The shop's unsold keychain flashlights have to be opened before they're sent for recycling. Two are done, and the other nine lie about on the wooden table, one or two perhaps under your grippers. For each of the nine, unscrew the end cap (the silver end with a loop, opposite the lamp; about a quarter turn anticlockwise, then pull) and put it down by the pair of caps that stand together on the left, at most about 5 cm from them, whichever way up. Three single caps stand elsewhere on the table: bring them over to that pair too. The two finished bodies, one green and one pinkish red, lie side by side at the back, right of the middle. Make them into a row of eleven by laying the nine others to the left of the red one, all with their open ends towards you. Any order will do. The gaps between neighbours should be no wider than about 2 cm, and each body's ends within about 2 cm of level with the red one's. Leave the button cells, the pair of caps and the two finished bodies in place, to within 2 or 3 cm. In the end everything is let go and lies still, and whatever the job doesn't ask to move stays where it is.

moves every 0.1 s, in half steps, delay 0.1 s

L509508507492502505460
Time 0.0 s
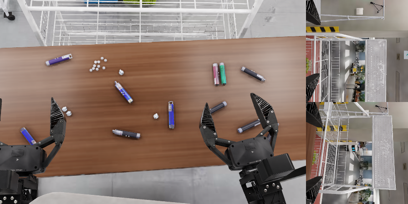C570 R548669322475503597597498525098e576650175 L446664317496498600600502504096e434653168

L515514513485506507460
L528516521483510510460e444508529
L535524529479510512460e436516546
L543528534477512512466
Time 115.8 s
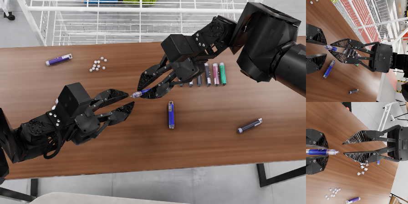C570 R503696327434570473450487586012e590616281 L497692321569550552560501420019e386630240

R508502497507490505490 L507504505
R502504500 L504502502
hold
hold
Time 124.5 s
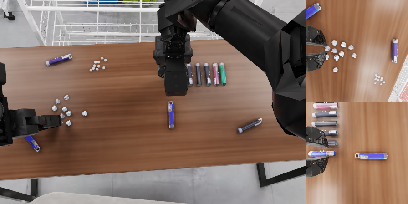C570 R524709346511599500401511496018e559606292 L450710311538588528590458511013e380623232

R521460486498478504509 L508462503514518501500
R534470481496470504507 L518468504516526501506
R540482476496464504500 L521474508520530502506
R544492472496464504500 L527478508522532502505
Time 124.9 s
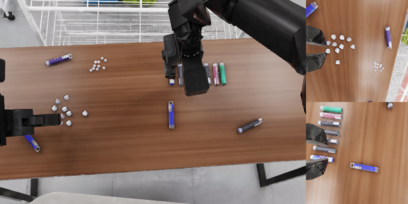C570 R531704342508600500404507475026e567601292 L454704312542585532591459490017e378621232

R544494472495464507500 L527480508522530504500
R542496472495464507500 L527482508522528504500
R540494472497466506500 L531484507522530502500
R539496470497464506500 L531486505522530504500
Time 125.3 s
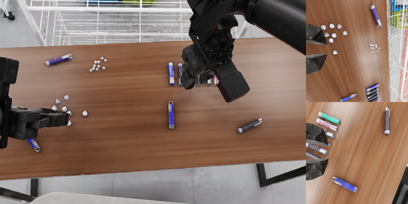C570 R542704335504600498415502447026e578596291 L459700314548580536586467461019e378620233

R539496470499464506500 L533486507522528504500
R537496470499464506500 L537486507524528504500
R537496468497464508500 L535488507524528504500
R541498468497464506500 L535488505524526504500
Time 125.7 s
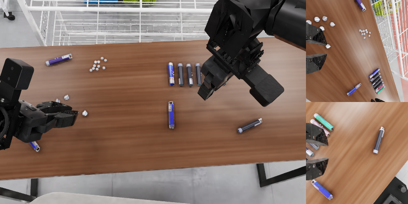C570 R549704330500600497430498428026e587593287 L465698315552576539577477441019e379621233

R543500468499464506500 L535486507524526504500
R541498466499462508500 L537488505525526506500
R543498466499462506500 L535488507527526506500
R541500468501464506500 L537486507526526504500
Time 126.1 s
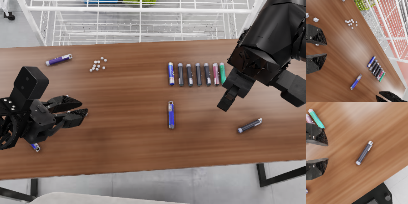C570 R560704324497600496456495410026e600589280 L472696317558569544563496423019e379622233

R539500468501464508500 L533488507527524506500
R535498471499464508500 L533490505527522506500
R530498475501464506500 L530490503527522506500
R526498479501464506500 L526492504527524508500
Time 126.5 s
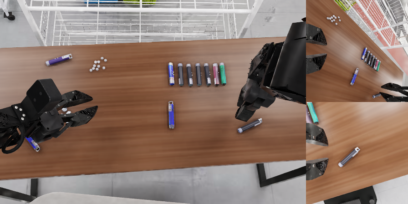C570 R566704320493600495479494402026e608585274 L477693319561563547551514415019e379622233

R522500480501466508500 L524494504529522507500
R521500484503466508500 L522494504529520507500
R519500484501464508500 L520498500527520508500e501498506
R515498487501464508500 L518498502527520508500
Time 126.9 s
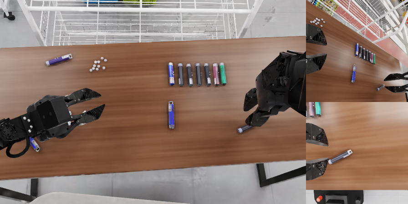C570 R571704316489599493511495401026e614583268 L482692320566556550533538414019e380623233

R515498491503470506500 L511498507527518508500
R510500495502482504500 L506500503516510504500
R510500495503478506500 L508500501514508505500
R511498493503468508500 L513494505521512506500
